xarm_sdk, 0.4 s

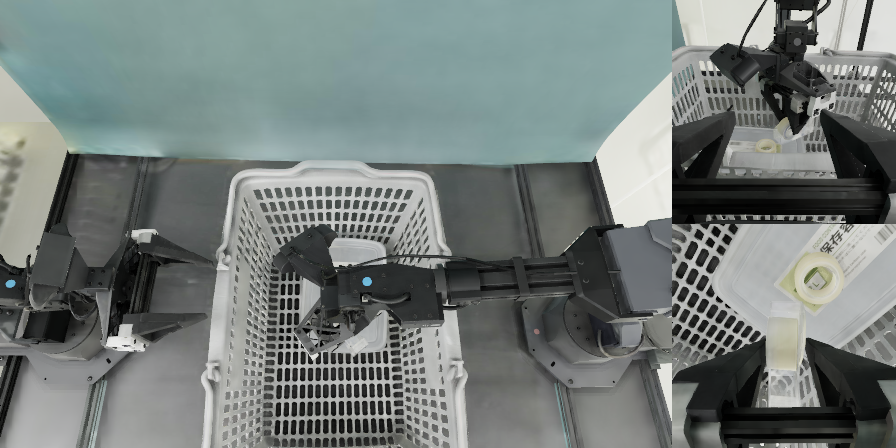R -18 -16 161, 1 2 -100, 61 -79 -1, 24. L 0 180 296, 1 -100 -1, -100 -1 3, 64. Camera -142 8 840, 40 -2 -92, 0 -100 2
right.set_servo_cartesian([-17.6, -15.9, 160.6, -179.5, -0.8, 37.9])
right.set_gripper_position(314)
left.set_servo_cartesian([0.0, 180.0, 295.7, 100.2, -88.0, -9.8])
left.set_gripper_position(850)

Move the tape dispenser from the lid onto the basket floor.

right.set_servo_cartesian([-68.5, -24.7, 165.0, -178.8, -0.9, 20.0])
right.set_gripper_position(221)
left.set_servo_cartesian([0.0, 180.0, 295.8, 98.6, -88.0, -8.2])
